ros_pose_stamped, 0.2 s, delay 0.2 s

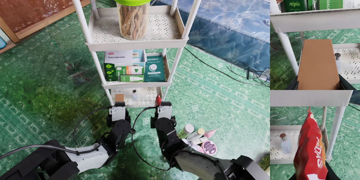R 336 -110 274, 93 3 -36, 4 -100 3, 17. L 337 82 281, 96 7 -28, 6 -100 -3, 40. Camera 54 -1 900, 52 1 -85, 2 -100 -1
right_pose: {position: {x: 0.3358, y: -0.1097, z: 0.2745}, orientation: {x: 0.824, y: 0.026, z: 0.565, w: 0.001}}
right_gripper: {position: 0.0173}
left_pose: {position: {x: 0.3375, y: 0.0820, z: 0.2813}, orientation: {x: -0.800, y: -0.017, z: -0.600, w: 0.030}}
left_gripper: {position: 0.0403}

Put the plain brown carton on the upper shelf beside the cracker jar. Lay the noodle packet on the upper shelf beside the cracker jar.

right_pose: {position: {x: 0.3313, y: -0.1062, z: 0.3787}, orientation: {x: 0.816, y: 0.000, z: 0.578, w: -0.004}}
right_gripper: {position: 0.0110}
left_pose: {position: {x: 0.3446, y: 0.0779, z: 0.3895}, orientation: {x: -0.792, y: -0.038, z: -0.609, w: 0.024}}
left_gripper: {position: 0.0349}
